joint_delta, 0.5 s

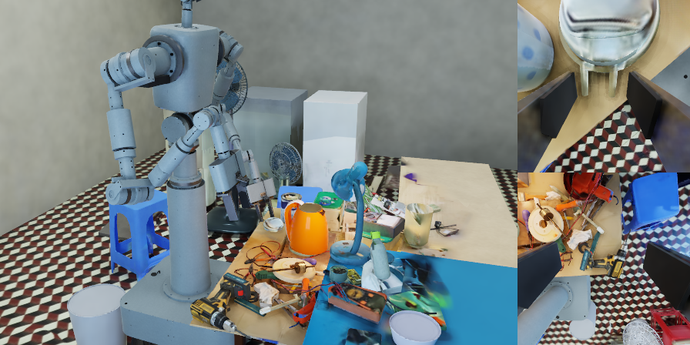R joints 114 -71 -80 -118 23 124 3, 383 -407 393, 25 2 -97, -2 -100 -3, 88. L joints -63 -70 131 -100 20 45 -15, 224 306 26, 32 -14 -94, -62 -78 -10, 53. Camera 913 -1675 1017, -32 88 -34, 94 34 0

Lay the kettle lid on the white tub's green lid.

R502502502502501501499500 L495496500512499494500499
